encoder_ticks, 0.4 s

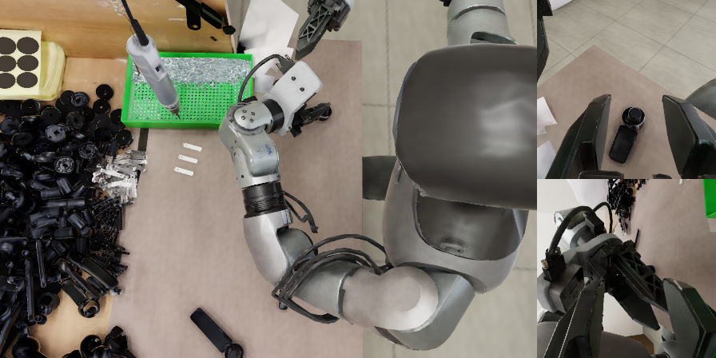R joints -27 -74 13 24 83 74 76, 225 -198 161, 28 93 -22, 1 -23 -97, 39. L joints -67 8 -49 18 -14 20 -75, 178 -150 119, -53 -70 -48, -79 61 -3, 38. Camera 167 162 756, 7 -23 -97, -95 -30 0
1746,1203,2195,2319,2998,2886,2916,39,1283,2138,1492,2256,1885,2276,1198,38

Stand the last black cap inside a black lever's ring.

done
